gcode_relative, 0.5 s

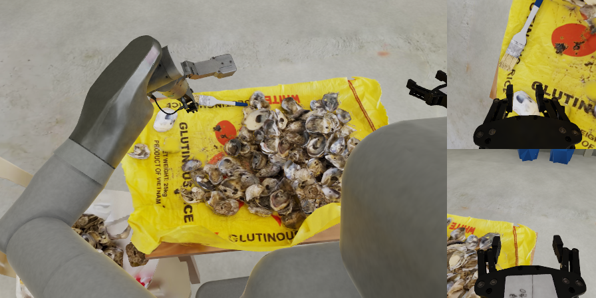R 464 -347 234, 94 21 -28, 23 -97 2, 70. L 552 183 138, 46 -21 -86, -87 -30 -39, 30. Camera 7 158 782, 51 -5 -86, -10 -99 0

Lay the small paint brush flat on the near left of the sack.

T2 G91 G1 X36.4 Y-64.1 Z-36.2 A18.0 B6.7 C-18.2 S30.5
